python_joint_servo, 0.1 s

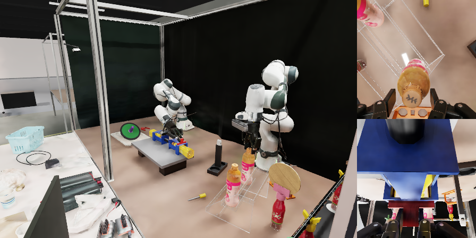R joints 1 55 59 -98 30 169 88, 491 133 207, -4 87 -49, -100 -4 -1, 26. L joints 20 -27 -6 -145 -3 118 36, 383 628 284, -1 0 -100, -33 -94 0, 57. Camera 1284 1222 755, -56 -78 -28, -82 58 0
right.servo_j([0.017, 0.962, 1.034, -1.706, 0.519, 2.942, 1.529])
right.gripper.move(0.026)
left.servo_j([0.346, -0.480, -0.098, -2.529, -0.048, 2.059, 0.634])
left.gripper.move(0.057)

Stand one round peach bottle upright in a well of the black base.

right.servo_j([0.027, 0.968, 1.025, -1.695, 0.519, 2.941, 1.536])
right.gripper.move(0.000)
left.servo_j([0.346, -0.479, -0.098, -2.520, -0.048, 2.055, 0.633])
